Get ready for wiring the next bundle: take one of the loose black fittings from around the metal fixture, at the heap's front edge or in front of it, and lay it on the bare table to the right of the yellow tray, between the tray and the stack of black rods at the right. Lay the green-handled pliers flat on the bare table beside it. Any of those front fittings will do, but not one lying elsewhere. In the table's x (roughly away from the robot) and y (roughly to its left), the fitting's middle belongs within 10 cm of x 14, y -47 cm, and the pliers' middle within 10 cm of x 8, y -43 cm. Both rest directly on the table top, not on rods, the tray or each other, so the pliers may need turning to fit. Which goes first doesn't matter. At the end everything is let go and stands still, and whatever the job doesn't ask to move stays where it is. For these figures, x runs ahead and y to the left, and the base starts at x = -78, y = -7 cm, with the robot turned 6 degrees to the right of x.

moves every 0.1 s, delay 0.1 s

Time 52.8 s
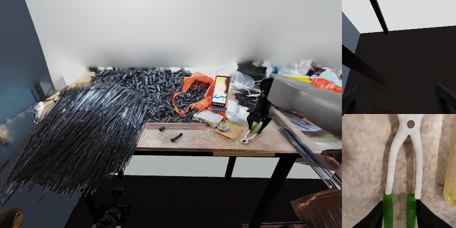C531 R597616405493599491425501566040e622559304 L440689364489561578599516502089e453655213 E500531

R499497502
R499496502
R499495502
R499495502
R499495502
R500495502
R500496501
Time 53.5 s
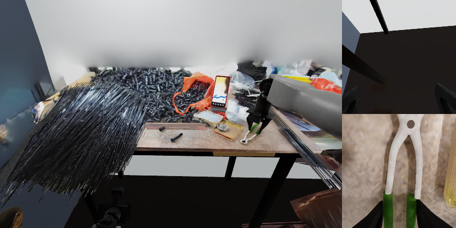C531 R597617406493599491425501566040e622559304 L440689364489561578599516502089e453655213 E500531

R500497501
hold
hold
R499499500500500500518
R500499500500500500518
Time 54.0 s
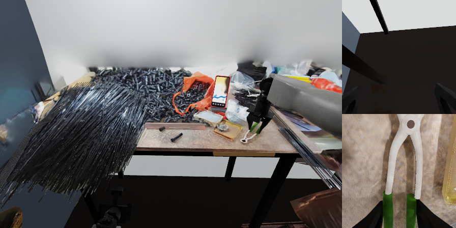C531 R597616406493599491425501566040e622559304 L440689364489561578599516502089e453655213 E500531

R500499500500500500516
hold
R500502499
hold
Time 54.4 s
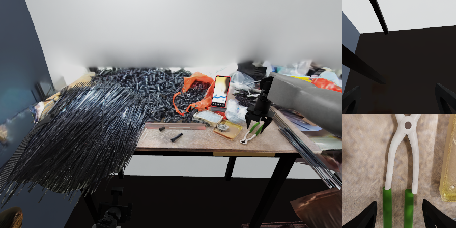C531 R597615406493599492425500566056e622558304 L440689364489561578599516502089e453655213 E500531

hold
R501492499
R501485499
R497473499
R491462500
R476466499502500500500
R464477497
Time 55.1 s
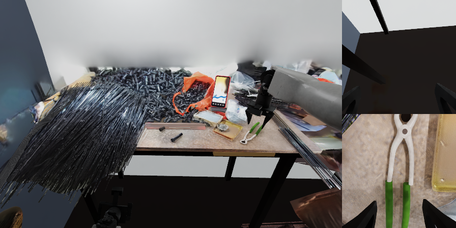C531 R595606406494599492425501566056e622555305 L440689364489561578599516502089e453655213 E500531

R449490494501499499500
R437499492501499499500
R427500491502499498500
R425499491502499498500
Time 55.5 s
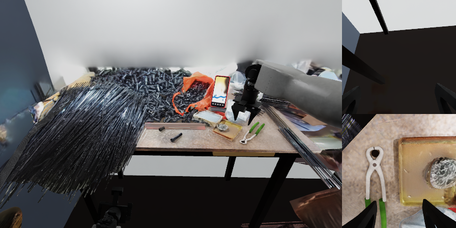C531 R576602404495600494426500567056e618553307 L440689364489561578599516502089e453655213 E500531

R427499490502499498500
R427497491502499498500
R426498491502498498500
R425500491503498498500
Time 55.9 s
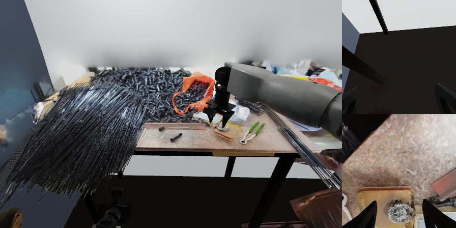C531 R548603401497600497426500567056e607552311 L440689364489561578599516502089e453655213 E500531

R427503490502499498500
R430504490
R440504492501499499500
R450504493
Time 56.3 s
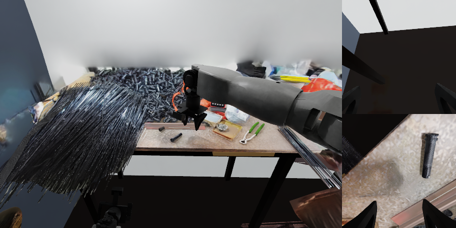C531 R523604397500600499425500566056e594552316 L440689364489561578599516502089e453655213 E500531

R469504495
R482504498
R493502500
hold
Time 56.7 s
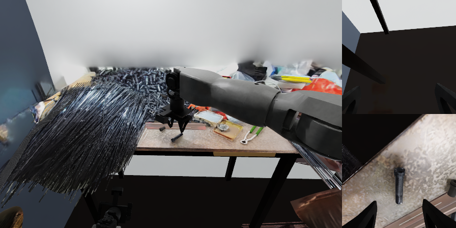C531 R507605395500600500424500565056e583553318 L440689364489561578599516502089e453655213 E500531

R502499500
R502499500
R502499500
R502499500
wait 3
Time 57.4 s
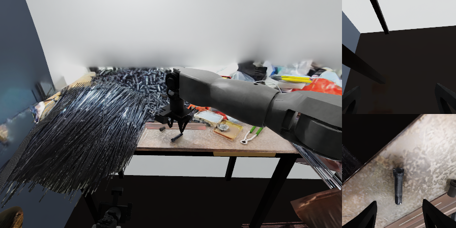C531 R507606395500600500424500566056e582553318 L440689364489561578599516502089e453655213 E500531

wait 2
R502508501500500500489
R503516502500501500489
R504518501500501500494
R503515500
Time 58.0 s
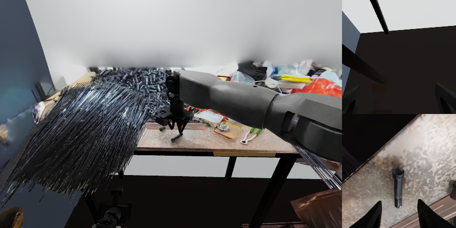C531 R508609396500600500425500566044e583554318 L440689364489561578599516502089e453655213 E500531

R501510500
R500508500
R499506500
R499505500
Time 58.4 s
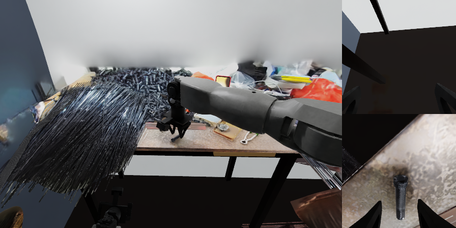C531 R508614396500600500425500566044e583557317 L440689364489561578599516502089e453655213 E500531

R499507500
R499506500
R499504500
R499503500e499507499
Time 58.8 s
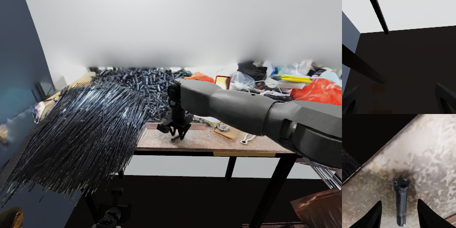C531 R509617396500600500425500567044e583558317 L440689364489561578599516502089e453655213 E500531

Re499506499
R498502498
hold
R499498499
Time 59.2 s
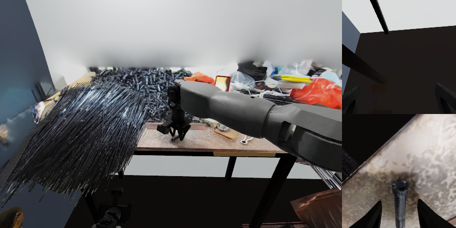C531 R509618396500600501425499567044e583560317 L440689364489561578599516502089e453655213 E500531

R499497499
R499497499
R499498500
hold
hold
R499498500
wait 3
R500499500500500500460
R500499500500500500460
R500498500500500500471
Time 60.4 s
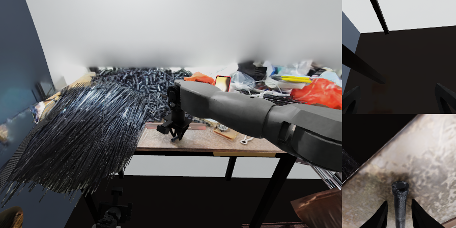C531 R508618396500600500425500566021e583560317 L440689364489561578599516502089e453655213 E500531

R500498500500500500488
R500499500500500500488
R500499500500500500488
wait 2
R500492500
R500485500
R504472501
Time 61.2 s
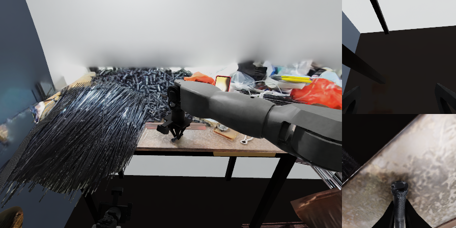C531 R509617396500600500425500566013e583559317 L440689364489561578599516502089e453655213 E500531

R508460502
R522461504
R534469505
R553484505
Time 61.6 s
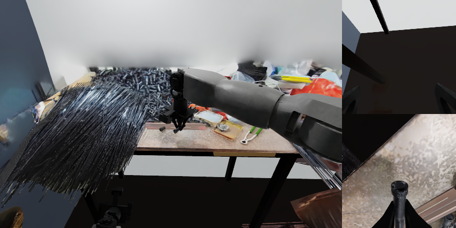C531 R512604396500600500425499566013e587554317 L440689364489561578599516502089e453655213 E500531

R564495504
R574499505
R575499505
R574499504
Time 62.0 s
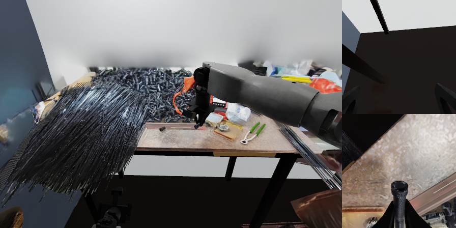C531 R536602398500600501425499566013e603552313 L440689364489561578599516502089e453655213 E500531

R573499504
R573499504500500500490
R573499503
R572499503
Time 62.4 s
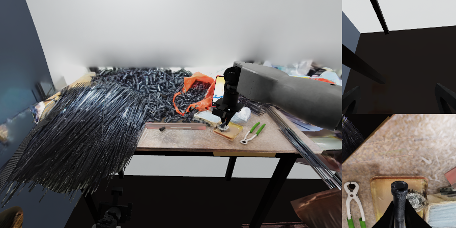C531 R563602400500600501425499566013e618553307 L440689364489561578599516502089e453655213 E500531

R572499503
R572499503
R572500503
R570501503
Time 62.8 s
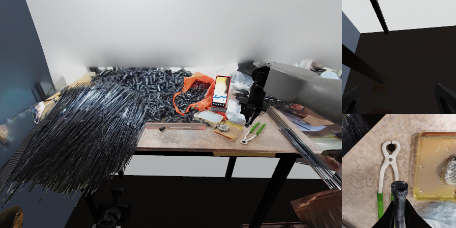C531 R589602401500600501424499565013e629553300 L440689364489561578599516502089e453655213 E500531

R564502503
R550511502
R538521501
R522527499
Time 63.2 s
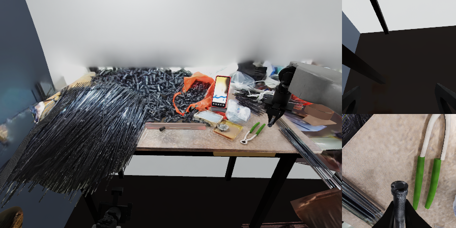C531 R613604402499600501425499566013e635554296 L440689364489561578599516502089e453655213 E500531

R511527498
R505521499
R502516500
R501511500
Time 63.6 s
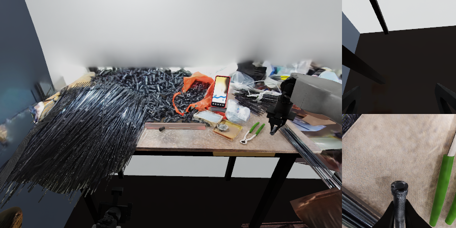C531 R616614402499600500425499566013e636557295 L440689364489561578599516502089e453655213 E500531

R500508500
R501504500
hold
hold
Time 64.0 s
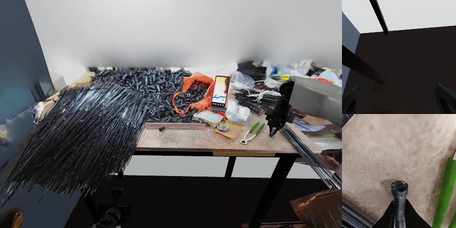C531 R616616402499600500425499566013e636558295 L440689364489561578599516502089e453655213 E500531

hold
hold
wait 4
R500498500500499500519
R500498500500499500519
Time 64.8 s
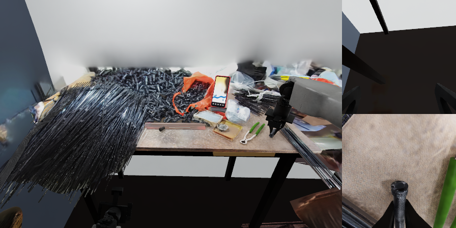C531 R616616402500600500425500566013e636559295 L440689364489561578599516502089e453655213 E500531

R500498500500500500516
hold
hold
hold
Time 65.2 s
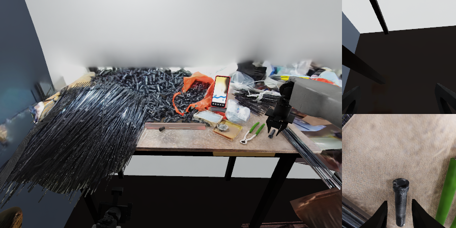C531 R616616402500600500424500565030e636559295 L440689364489561578599516502089e453655213 E500531

hold
R500491500
R500484500
R499471497504500501500
R499460496509500502500
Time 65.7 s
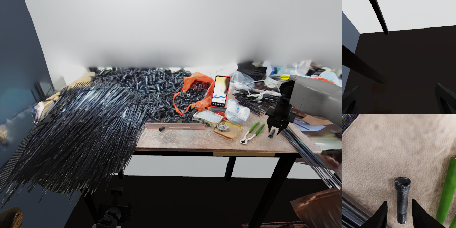C531 R617615402500600500424501565030e636558295 L440689364489561578599516502089e453655213 E500531

R502460485512500502500
R506466476512501502500
R507479475508501501500
R508490479504501500500
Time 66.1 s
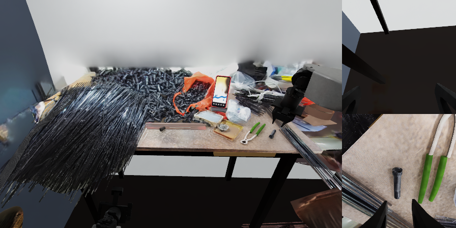C531 R615600396497599515424488564030e647553285 L440689364489561578599516502089e453655213 E500531

R503495490
R501496497
R498498500
R498498500
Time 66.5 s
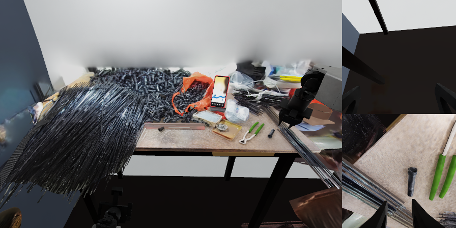C531 R618600392498598517425487565030e652553280 L440689364489561578599516502089e453655213 E500531

R499498500
R500498501
R500498501
hold
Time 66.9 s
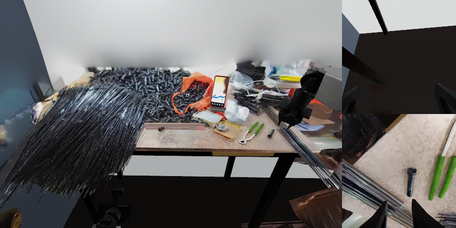C531 R617599392497598517425487565030e652553280 L440689364489561578599516502089e453655213 E500531

hold
hold
hold
hold
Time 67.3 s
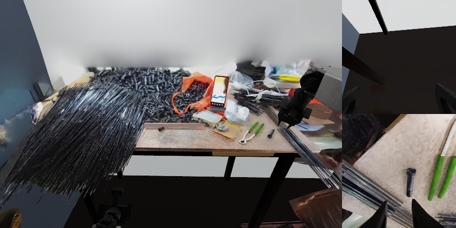C531 R617599392497598517425487565030e652553280 L440689364489561578599516502089e453655213 E500531

hold
hold
hold
hold
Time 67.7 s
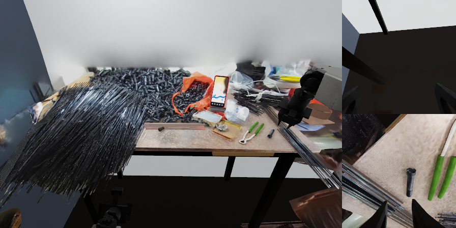C531 R617599392497598517425487565030e652553280 L440689364489561578599516502089e453655213 E500531

hold
hold
hold
hold
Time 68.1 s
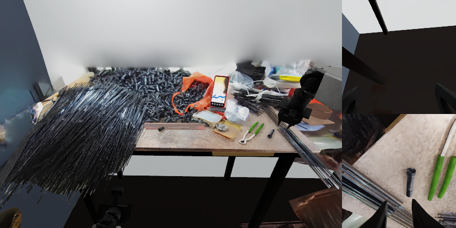C531 R617599392497598517425487565030e652553280 L440689364489561578599516502089e453655213 E500531

done
